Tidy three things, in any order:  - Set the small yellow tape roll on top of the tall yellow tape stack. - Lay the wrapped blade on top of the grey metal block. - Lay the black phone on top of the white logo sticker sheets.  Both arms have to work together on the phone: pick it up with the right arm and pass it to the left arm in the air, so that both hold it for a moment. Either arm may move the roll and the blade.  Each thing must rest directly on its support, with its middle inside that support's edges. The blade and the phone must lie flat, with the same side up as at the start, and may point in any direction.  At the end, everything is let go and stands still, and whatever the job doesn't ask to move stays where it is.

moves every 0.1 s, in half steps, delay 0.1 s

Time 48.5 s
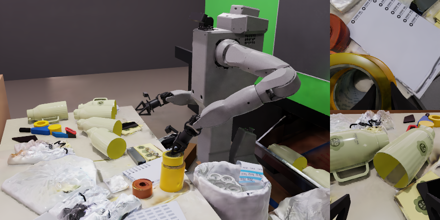C520 R458685755412536470469502595089e610675800 L512690615447583517527497596017e633592581

L501518503
L504520501
L504516501
L504514501501500498532
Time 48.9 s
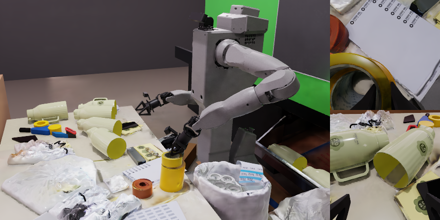C520 R458685755412536470469502595089e610675800 L511691616446583518527497596017e633593581

L508514503501500498532
L508514501501500498527
L508512501501500498507
L506508500
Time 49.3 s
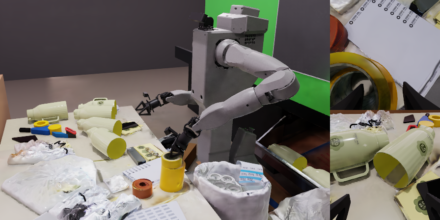C520 R458685755412536470469502595089e610675800 L512692616446583518527497596047e632594581

L504506501
L502504501
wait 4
L501468503
L501436504
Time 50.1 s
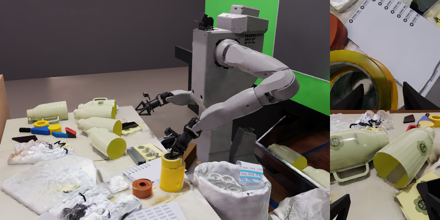C520 R458685755412536470469502595089e610675800 L512693616447583518526496596047e633593581

L491434526500506500500
L474444548499512504500
L470474568501514504500
L471490581503516503500
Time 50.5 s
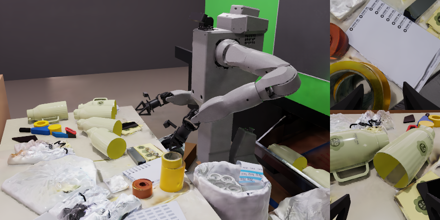C520 R458685755412536470469502595089e610675800 L509682622447583520531497595047e632593581

L471498577503518503500
L471502575502518505500
L470506574502516505500
L471510575503516503500
